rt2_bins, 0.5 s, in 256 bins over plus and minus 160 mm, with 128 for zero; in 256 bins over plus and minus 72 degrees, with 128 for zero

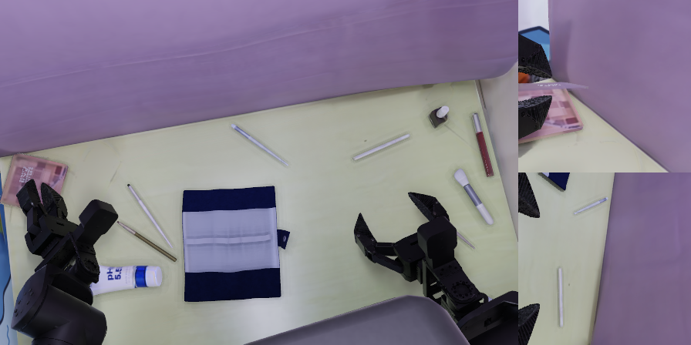R 265 -218 125, 80 13 -59, 15 -99 -2, 95. L 451 402 68, 83 28 -48, -30 -50 -81, 23. Camera 177 30 1127, 18 -5 -98, -24 -97 0

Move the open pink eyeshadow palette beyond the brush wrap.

0 128 128 128 128 128 128 3 129 127 129 128 127 128 255
